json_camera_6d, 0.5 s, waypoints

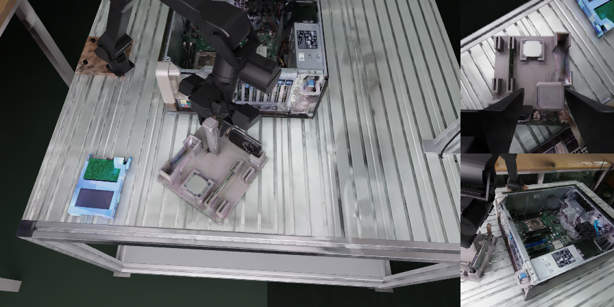R -41 -63 730, -24 72 65, -81 -51 28, 54. Camera 749, 0 -46 -89
{"arm": {"position": [-0.041, -0.063, 0.730], "rotation": [-0.532, 0.463, -0.709, -0.813, -0.512, 0.276], "gripper": 0.054}}

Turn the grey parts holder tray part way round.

{"arm": {"position": [-0.042, -0.063, 0.731], "rotation": [-0.526, 0.472, -0.707, -0.818, -0.507, 0.270], "gripper": 0.000}}
